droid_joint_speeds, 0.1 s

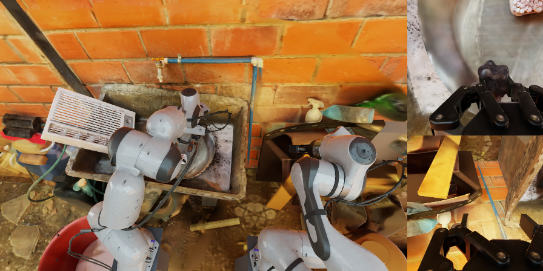R joints -4 -63 -7 -160 -3 126 -8, 349 -363 406, 48 0 -87, 1 100 1, 89. L joints -38 26 20 -113 -21 137 -1, 576 88 102, -1 -9 -100, 9 99 -9, 38. Camera -109 21 1187, 53 2 -85, 7 -100 2

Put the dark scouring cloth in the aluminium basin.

[0.00, 0.00, 0.00, 0.00, 0.00, 0.00, 0.00, 0.00, 0.04, 0.11, -0.05, -0.05, -0.08, 0.14, 0.07, 1.00]
